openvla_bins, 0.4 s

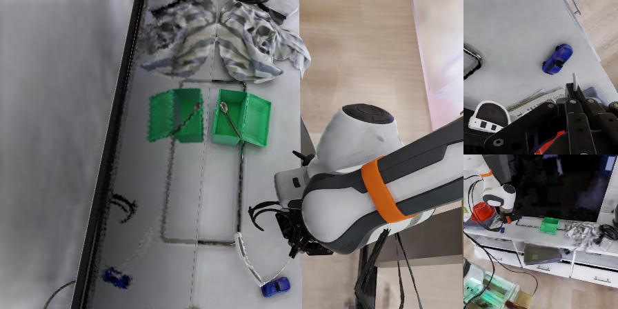R 130 199 665, -16 75 64, 77 50 -40, 2. Camera 828, 1 -35 -94

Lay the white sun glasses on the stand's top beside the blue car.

133 163 134 127 110 115 0
